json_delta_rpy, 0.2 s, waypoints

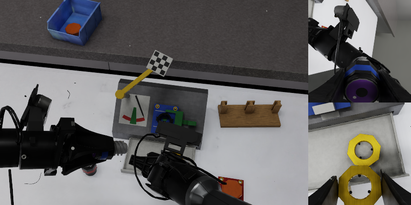R 334 -21 56, 45 2 -89, -13 -99 -9, 46. L 255 82 269, 36 -85 -38, 9 -38 92, 34. Camera 18 -46 758, 57 10 -81, 18 -98 0

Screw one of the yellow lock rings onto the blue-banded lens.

{"right": {"position": {"x": -57.9, "y": -32.9, "z": 13.5}, "rotation": {"roll": 7.6, "pitch": 14.7, "yaw": -10.4}, "grip": 0.00}, "left": {"position": {"x": -18.9, "y": -6.1, "z": 5.5}, "rotation": {"roll": -7.6, "pitch": 1.8, "yaw": -3.1}, "grip": 0.00}}
